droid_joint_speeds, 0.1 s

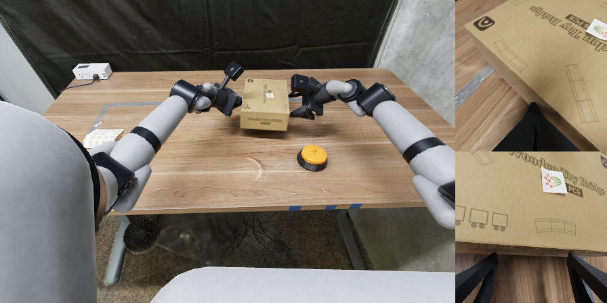R joints -30 26 -15 -79 -16 -5 -61, 678 -131 87, 42 63 -65, 87 -8 48, 66. L joints -33 17 -25 -78 16 30 -32, 697 34 81, 56 -64 -53, -77 -64 -3, 0. Torso joints 640. Base. Camera 68 59 507, 69 2 -72, 2 -100 0

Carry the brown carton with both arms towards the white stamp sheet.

[0.00, 0.00, 0.00, 0.00, 0.00, 0.00, 0.00, 0.27, 0.00, 0.00, 0.00, 0.00, 0.00, 0.00, 0.00, 1.00, 0.000, -0.006, 0.046, -0.01]
